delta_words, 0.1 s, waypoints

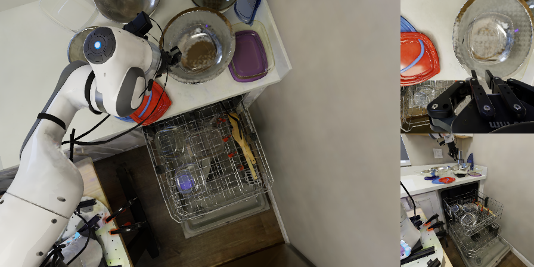R -87 761 296, 29 93 23, 81 -36 46, 22. Camera 979, 0 99 11, 100 0 0

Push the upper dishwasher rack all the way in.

R left 2 up 3 near 13 tipaway 1 ccw 1 tipright 1 open 1
